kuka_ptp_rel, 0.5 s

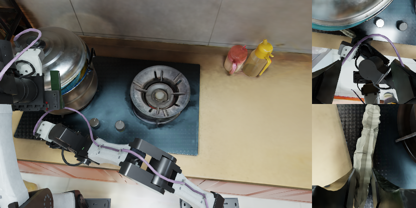R joints 67 134 93 8 5 -10, 261 321 36, 41 73 -55, 91 -36 20, 25. L joints 12 84 110 -88 6 9, 270 275 314, 48 -1 -88, 2 -100 2, 87. Camera -19 -36 895, 44 0 -90, 0 -100 0

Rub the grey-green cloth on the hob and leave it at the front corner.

R: PTP_REL {A1 0.02, A2 0.37, A3 0.26, A4 0.19, A5 0.15, A6 -0.03}
R: GRIP(0.0)
